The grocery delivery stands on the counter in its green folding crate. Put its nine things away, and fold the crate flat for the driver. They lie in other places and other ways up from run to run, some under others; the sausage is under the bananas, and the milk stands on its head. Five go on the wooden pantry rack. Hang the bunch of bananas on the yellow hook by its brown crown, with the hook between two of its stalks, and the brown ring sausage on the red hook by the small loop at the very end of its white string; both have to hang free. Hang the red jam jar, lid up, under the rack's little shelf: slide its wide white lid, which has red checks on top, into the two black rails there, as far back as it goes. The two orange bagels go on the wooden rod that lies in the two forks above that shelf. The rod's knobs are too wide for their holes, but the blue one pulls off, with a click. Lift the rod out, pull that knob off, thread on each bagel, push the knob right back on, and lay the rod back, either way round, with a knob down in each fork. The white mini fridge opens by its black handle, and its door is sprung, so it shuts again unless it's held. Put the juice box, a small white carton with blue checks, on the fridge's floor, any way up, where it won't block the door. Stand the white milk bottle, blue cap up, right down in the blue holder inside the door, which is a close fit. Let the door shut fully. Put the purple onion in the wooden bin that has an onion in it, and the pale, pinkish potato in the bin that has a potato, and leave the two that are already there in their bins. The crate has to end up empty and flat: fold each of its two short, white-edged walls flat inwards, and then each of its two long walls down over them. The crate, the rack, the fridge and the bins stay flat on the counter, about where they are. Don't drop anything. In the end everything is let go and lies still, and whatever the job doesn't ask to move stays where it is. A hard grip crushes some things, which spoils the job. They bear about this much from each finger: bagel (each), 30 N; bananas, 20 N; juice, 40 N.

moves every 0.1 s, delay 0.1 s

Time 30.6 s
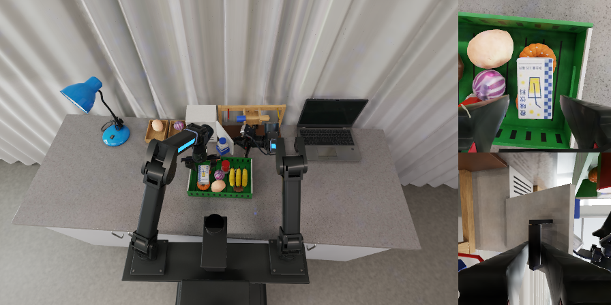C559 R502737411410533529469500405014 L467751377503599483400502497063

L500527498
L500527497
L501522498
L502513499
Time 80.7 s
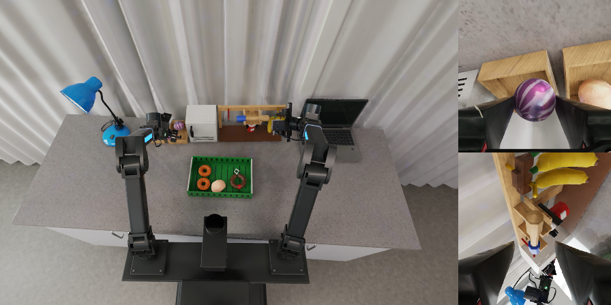C559 R550718426443555561501575433048 L423757433516583553404500527048

L507513511
L504510507
L503505505
L502503504
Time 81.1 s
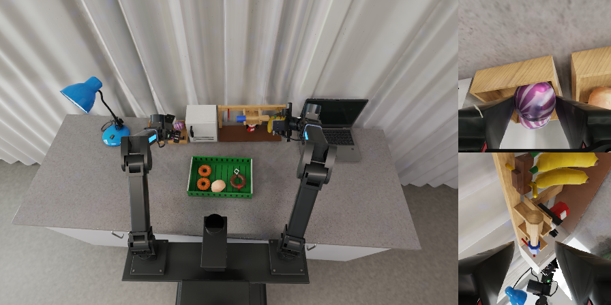C559 R550718426443555561501575433048 L425763436516583554404500529048

L501502502
L501501501
L501500501500501500514
L501501501500501500511
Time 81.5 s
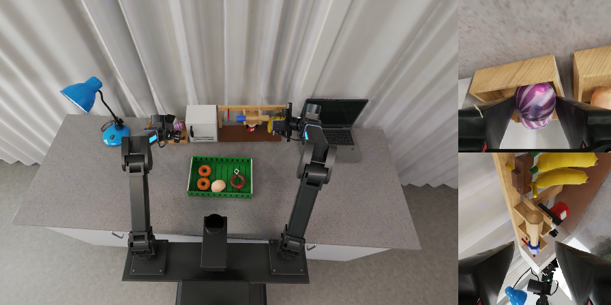C559 R550718426443555561501575433048 L426764437517582555404500529048

L500501500500501500508
L499501500
L499501500
hold
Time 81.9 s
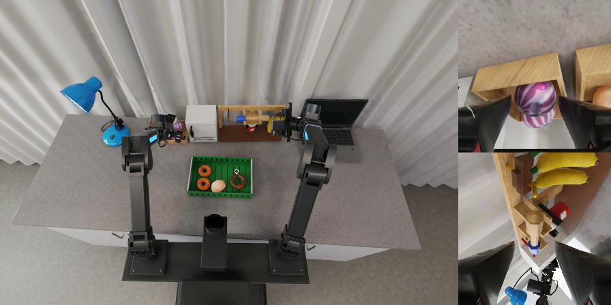C559 R550718426443555561501575433048 L426763437518582555405500530057

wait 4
L498497496
L498493494
L497480485
L495468479500499499500
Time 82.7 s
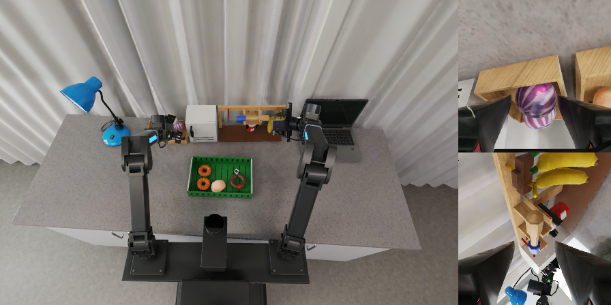C559 R550718426443555561501575433048 L426763435517582554405500530057

L510462470496497496520
L527462463492495492520
L548471452486492490511
L557478446482490490500
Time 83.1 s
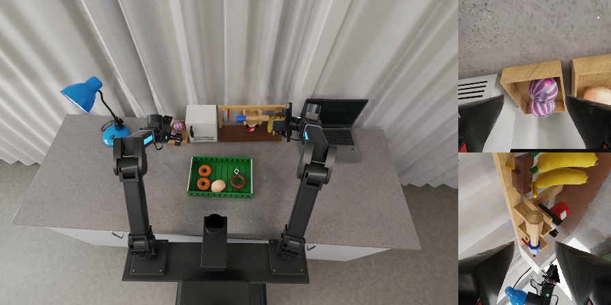C559 R550718426443555561501575433048 L428752422516586548403505524076

L558484443481488492500
L556488442481486494500
L554492442481484497500
L554495442482484499500
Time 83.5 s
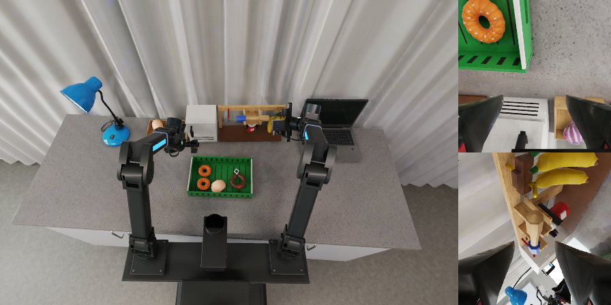C559 R550718426443555561501575433048 L449747401518594528402517507077

L554500442484484502500
L553504442485484504500
L551508443487483506500
L550511444488483508500
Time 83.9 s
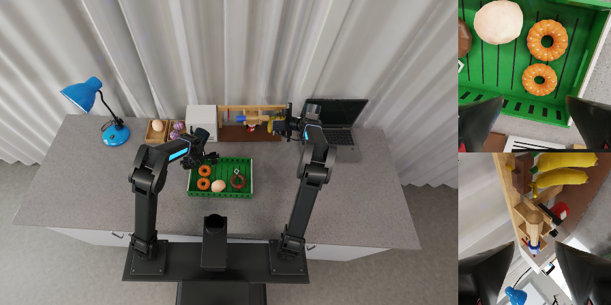C559 R550718426443555561501575433048 L470749379510599510401511487077

L538511456492486508500
L527507468495489506500
L512501486499492503500
L503498496500495501500
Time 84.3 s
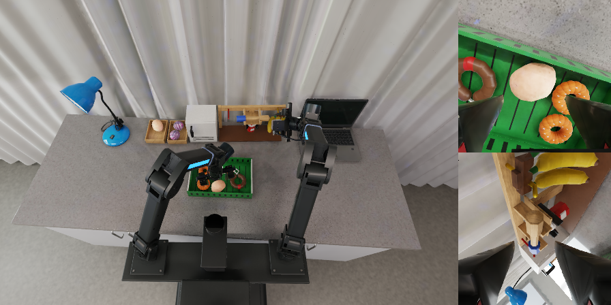C559 R550718426443555561501575433048 L484754364500600500404500473077

L501496500
L502496500
L502496500
L502496500
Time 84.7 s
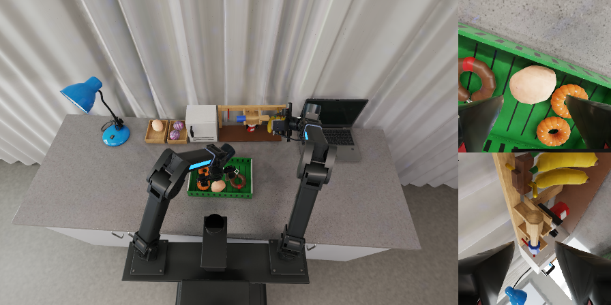C559 R550718426443555561501575433048 L484754363499600500404499470077

L502497499
L502497500
L502497500
L501498500
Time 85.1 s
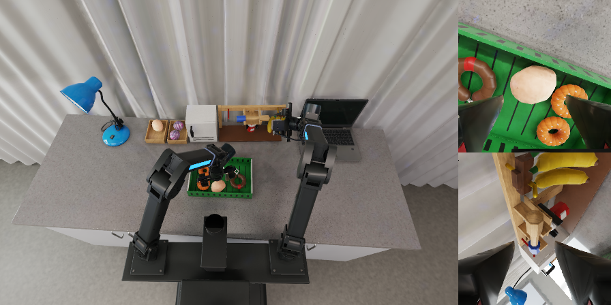C559 R550718426443555561501575433048 L484754363499600500405499470077

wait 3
L500505500
L500510500
L500520500
L500529499
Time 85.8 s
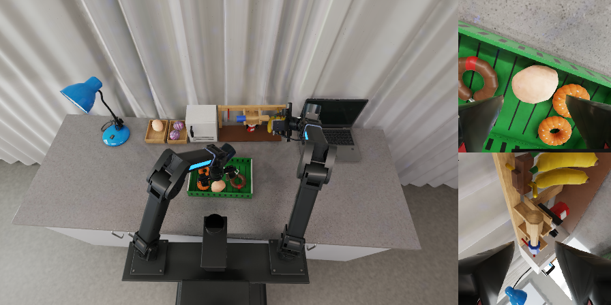C559 R550718426443555561501575433048 L484755364500600501405500470077

L500527500
L500522500
L500514500
L500510500
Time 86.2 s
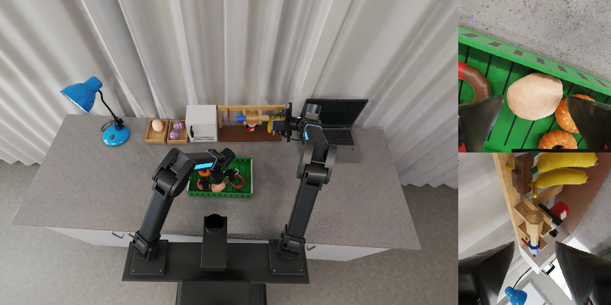C559 R550718426443555561501575433048 L484763363499600500405500470077

L500506500
L499504499
L499503499499500500460
L499503499499500501460
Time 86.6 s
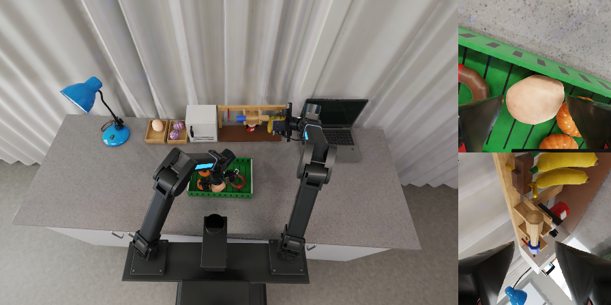C559 R550718426443555561501575433048 L484764363500600500405500470070

L499503499499500501460
L499502499499500500460
L499502500500500500460
L499502500500500500460
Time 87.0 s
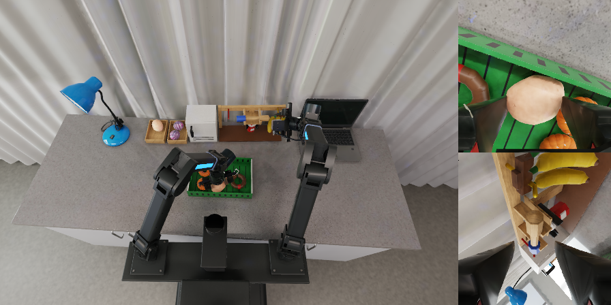C559 R550718426443555561501575433048 L484764363499600500405499470060

L499502500
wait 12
L499497500
L500492500
L499476500
L499459500
L493449503
L484449504501501498490
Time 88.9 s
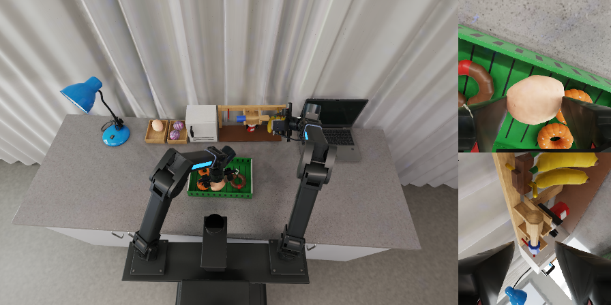C559 R550718426443555561501575433048 L484756364499600500405499470060

L455465511502504496490
L433480517503506494490
L421492524506508494490
L423495528509510493490
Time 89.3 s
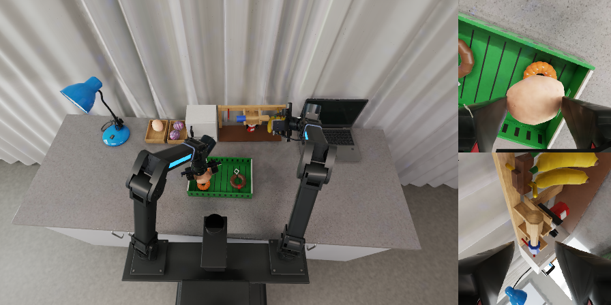C559 R550718426443555561501575433048 L464745368504600502404504471060

L431495532511512492490
L434495535512512493490
L440496537513512495490
L445497538514512496490
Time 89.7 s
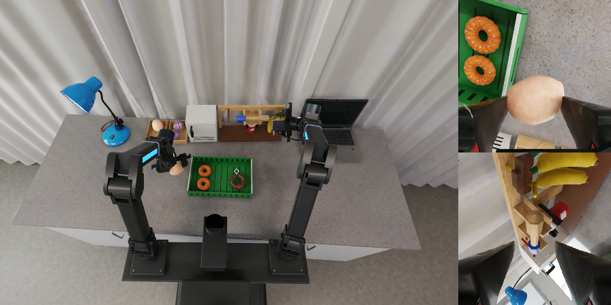C559 R550718426443555561501575433048 L435745379511599513403514480060

L451498542515512497490
L454498545516512498490
L460498548516512500490
L464498549516511501490
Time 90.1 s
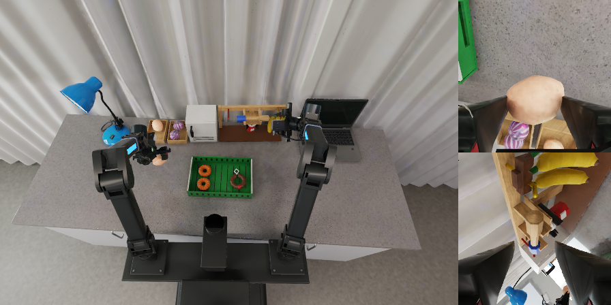C559 R550718426443555561501575433048 L414747393515595526402518493060

L471499552517510503490
L475499553517510504490
L481499557517509506490
L484500559517509507490
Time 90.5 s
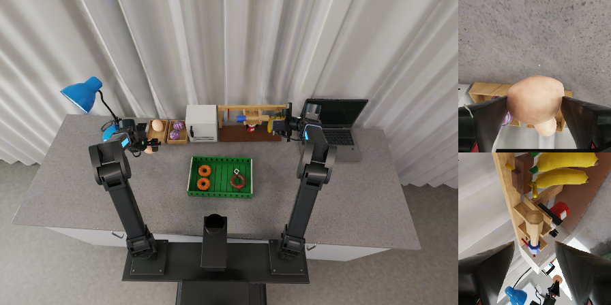C559 R550718426443555561501575433048 L402749411514590541401513506060

L491502557515508507490
L495505553513507508490
L502510542509505505490
L507515532506503503490
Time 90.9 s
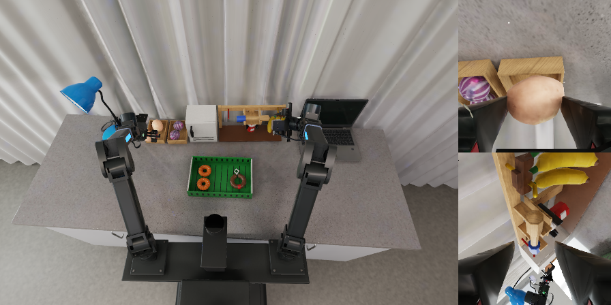C559 R550718426443555561501575433048 L398754430510584553401502515060

L507516522504502501490
L505514517503501500490
L503509512
L502507507
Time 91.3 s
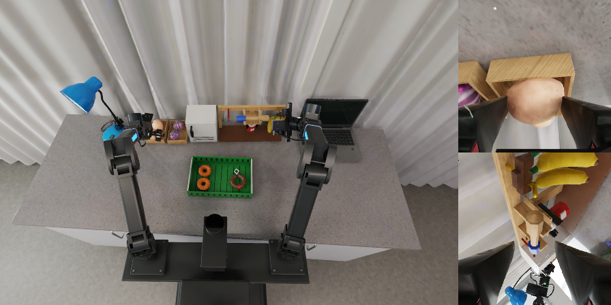C559 R550718426443555561501575433048 L399761437509583555401500517060

L502504504
L502502504
L502499504
L502499504
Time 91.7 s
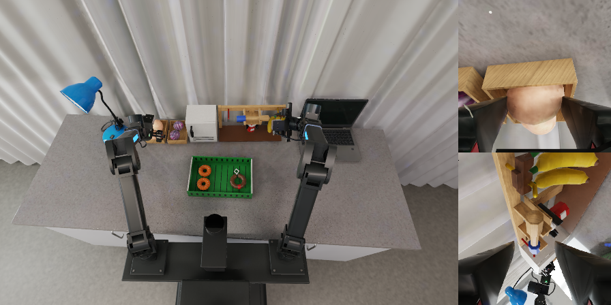C559 R550718426443555561501575433048 L399764437509583555401499517060

L502498504502501499514
L502498504502501499511
L502498504502501499508
L502497504
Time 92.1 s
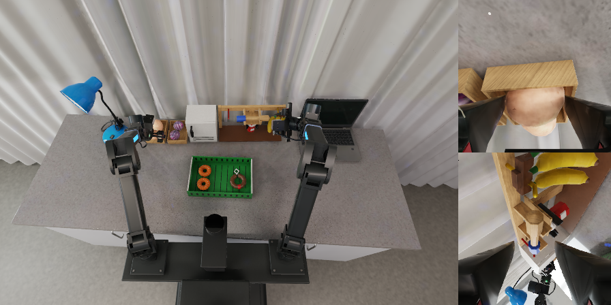C559 R550718426443555561501575433048 L399765437509583555401499517070

L502496504
L501497502
L501498501
hold
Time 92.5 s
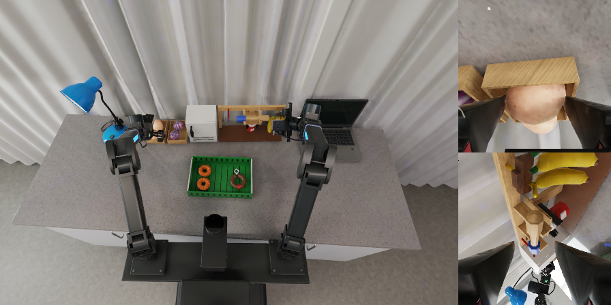C559 R550718426443555561501575433048 L400764438510582556402500517070

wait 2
R497502504 L499496498
R494505507 L499492495
R488512515 L497480488
R483517520 L495470482
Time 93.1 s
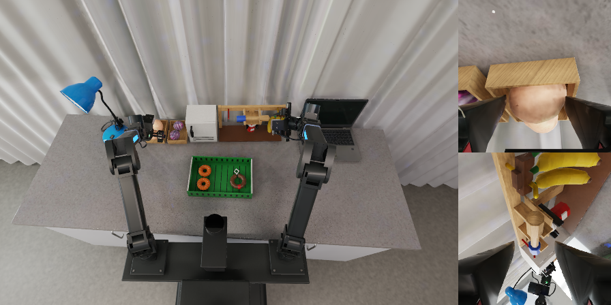C559 R549720427443555561501575433048 L400763436510582556402501517070

R482518521 L494471484
R484516520 L496478486
R488512517 L499491490
R490510514 L500498495
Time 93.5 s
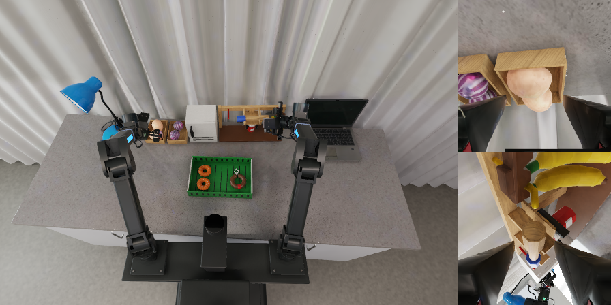C559 R542726434442555560501574433048 L398753431510581557401500517070

R495507510 L500500498
R498505506 L499500498
R500502504 L500500498
R500501503
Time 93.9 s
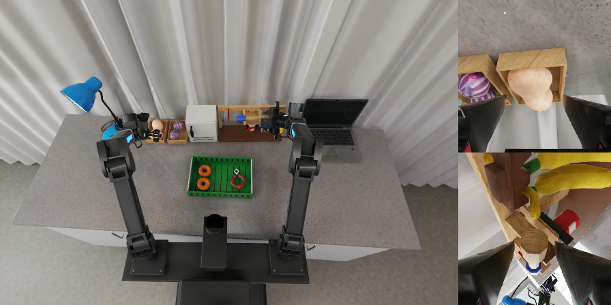C559 R539728437443555561501574433048 L398753431510582557401500517070

R500501502
R500502502
R500502502500500500460
R500501502500500500460
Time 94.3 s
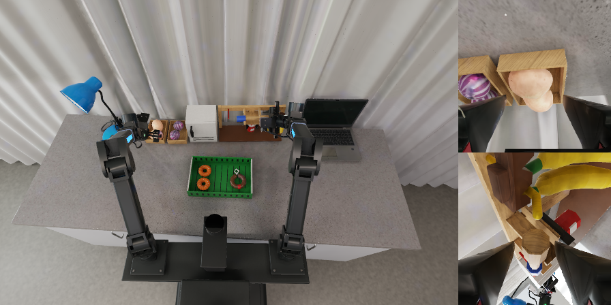C559 R539728437443555561501575433041 L399753431510582557402500517070

R500501501500500500465
R500501500500500500472
R500501500500500500472
R500500500500500500472
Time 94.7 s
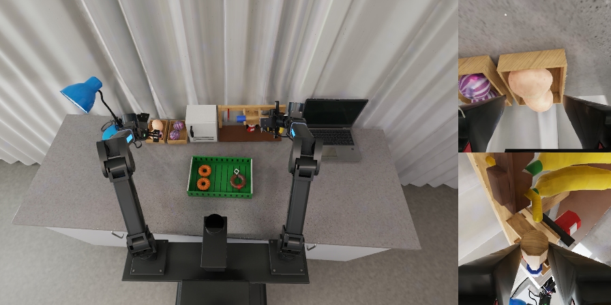C559 R540728437443555561501574433028 L398753430510582557402500517070

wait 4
R500496500
R500492500
R500482498
R500473497
R499471484 L510496495497497494476
R499475472 L520491491495493487476
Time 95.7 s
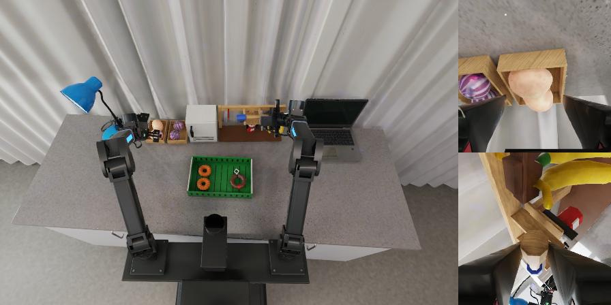C559 R539724436443556560501574432028 L399752430510582556401501517064

R494489459496498504490 L542482481488487474487
R489498452492496507490 L559477474482482464500
R476509447480492514490 L568475468475478459500
R465516445470490521490 L569475466470475459500
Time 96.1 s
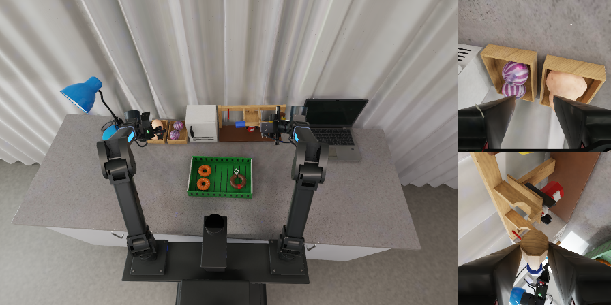C559 R537722421439558554499567426028 L414745423529583547406534498046

R459523442462491525490 L567476465465474463500
R456527441459492527490 L566474466462474466500
R457529442458494527490 L566474466459475469500
R458528444458497527490 L566474466455475471500
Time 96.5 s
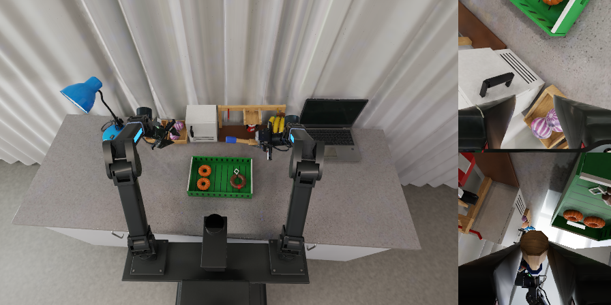C559 R523733401419556520494526404028 L440735411556579526437560451046

R468520456467499521490 L566475466452476476500
R477512468476500516490 L565476466449476479500
R489500486489501510490 L563478466446478483500
R496495494495501506490 L561480466444479486500
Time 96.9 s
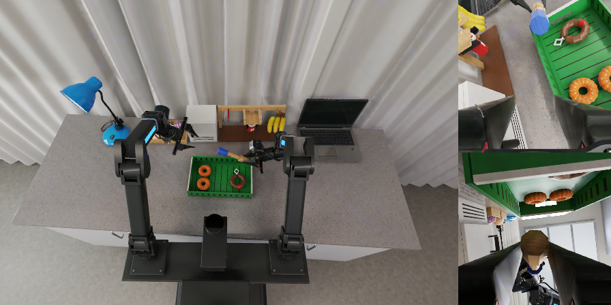C559 R512742386409541500494487401028 L465725400575566502473533410046

R498492498498501504490 L547486472454484492500
R499493498499501503490 L534490480465489495500
R499493499499500503490 L515496491480493498500
R499493499 L505500496490496500500
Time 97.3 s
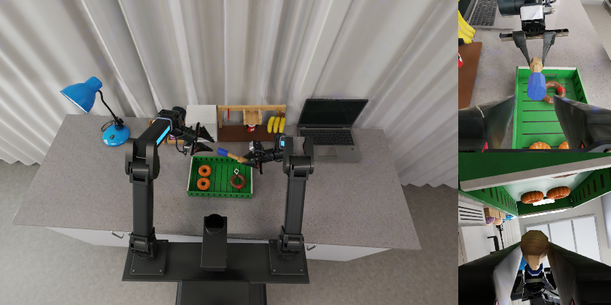C559 R512742385408539499494484402028 L481719391583554486491489401046

R499494499 L500502498496498501500
R500497499 L500502498
L500502498
hold
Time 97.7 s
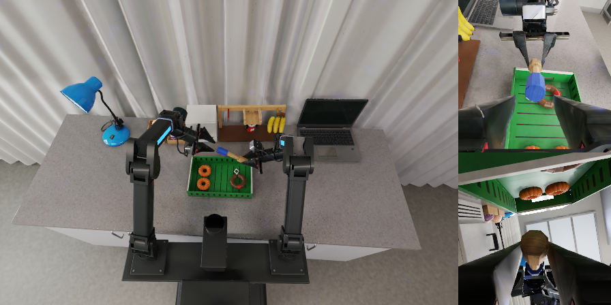C559 R511741385407537499494483402028 L482719391584553486493484402046

hold
hold
L504503498
L507506497
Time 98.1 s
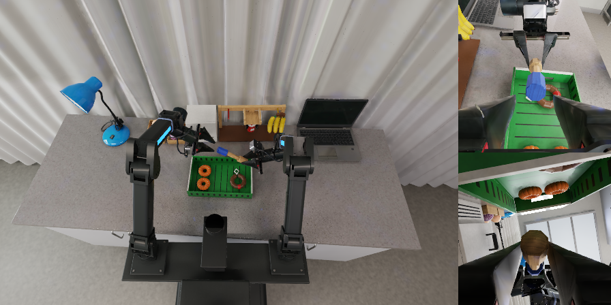C559 R511741385407537499494482402028 L482720391583553486494483402046

L514511497499500500500
L519514497
L519512498
L515511499
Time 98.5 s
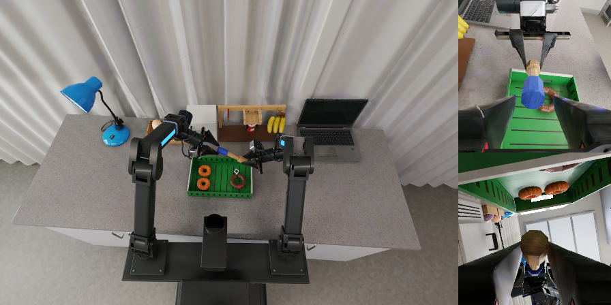C559 R511741385407537499494482402028 L488723389583553484493481402046

L508508501
L504506501
L502504501
L501503501
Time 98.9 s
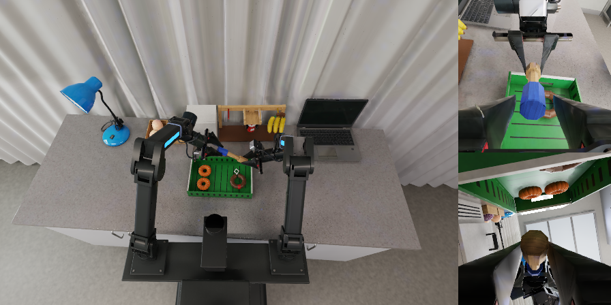C559 R511741385407537499494483402028 L491725388584553485494482402046

L501503501500500500460
L500503501500500500460
L500503501500500500468
L500503500500500500472
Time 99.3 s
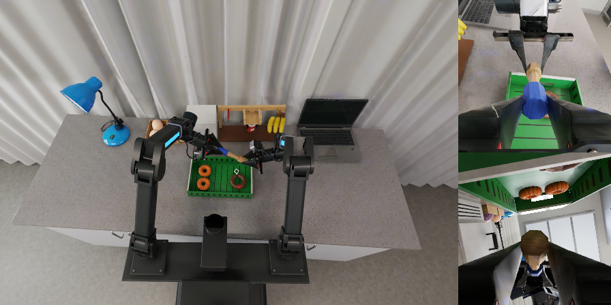C559 R511741385407537499494483402028 L491725389584553485494482402028

L500502500500500500472
L500502500500500500472
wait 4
L498500501
L496499501
L491495502
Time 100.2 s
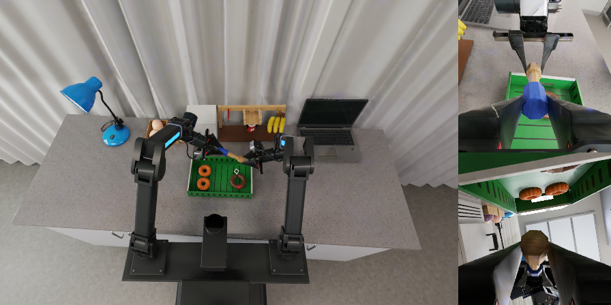C559 R512741385407538499494483402028 L491725389584552485494482402028

L486492503
L480489504500500502490
R502502500 L473488505501499503490
R504505500 L459495504502498513490
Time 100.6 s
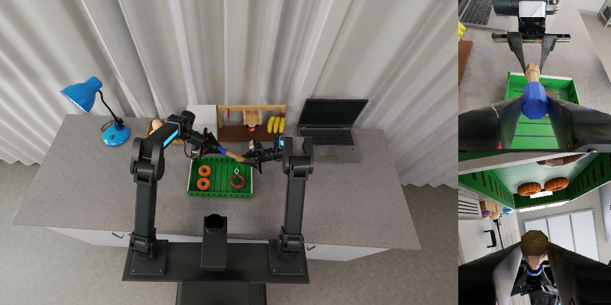C559 R511740385407536499495483402028 L487723389584552484493481402028

R501504499 L453502501504498522490
R499504499 L448512498505498531490
R499503498 L442523498506497536490
R499502499 L437539498506496540490
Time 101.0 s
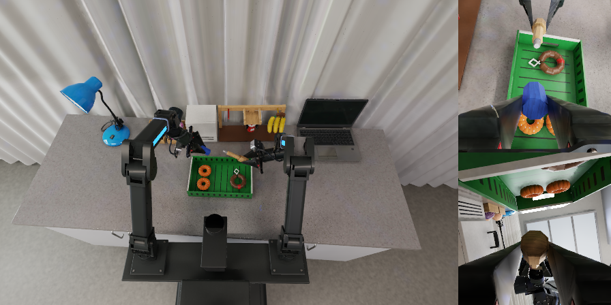C559 R512740385407537500494484402028 L469727390563577489502484401028

L436547500506496540490
L439555502507496538490
L441559504507496536490
L458552505506497526490
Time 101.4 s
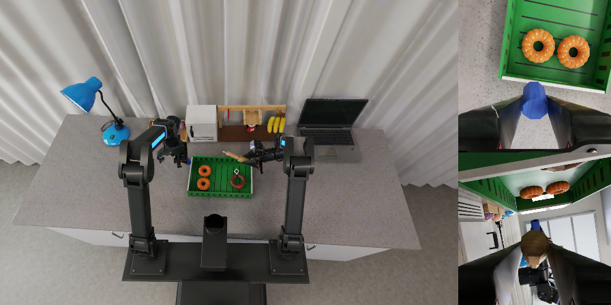C559 R512740385407537499494484402028 L446747387519598495511493401028

L475544505505498515490
L490530506504499506490
L496522505502499502490
L499511504
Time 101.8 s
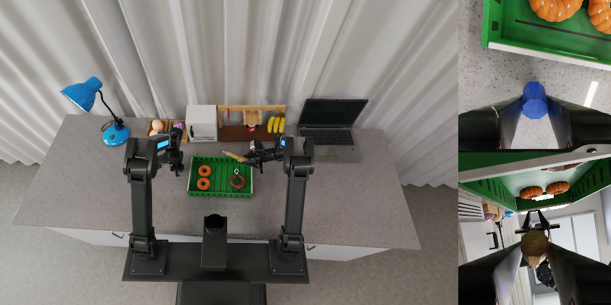C559 R512741385407537499494483402028 L437764387501600499514499401028

L499505502
L499501502
L499500502
L499500502501500500518
L499500502501500500518
